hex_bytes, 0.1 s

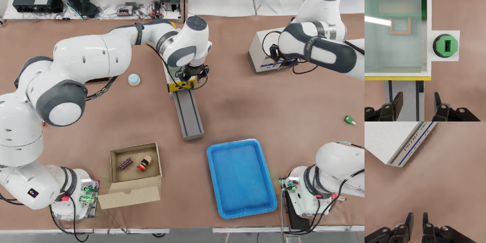R 405 799 558, -1 100 0, 79 0 -61, 15. L 39 882 533, 0 100 0, 97 0 23, 46. Camera 1053, -1 94 35, 100 1 0

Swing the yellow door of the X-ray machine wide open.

800800800800800800D3380080384E80080080073E
